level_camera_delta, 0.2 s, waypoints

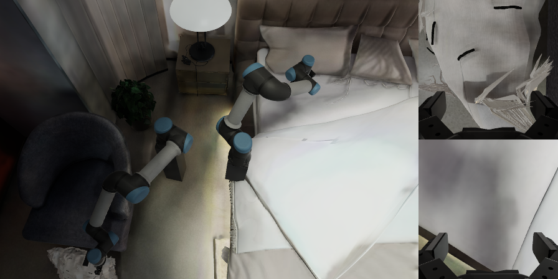R 611 1646 1252, -1 100 1, 52 1 -85, 85. L -684 2010 143, -14 99 -6, 13 8 99, 85. Camera 2303, 0 89 46, 100 0 0

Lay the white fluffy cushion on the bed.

R500499501500500500500 L498517499499501500496
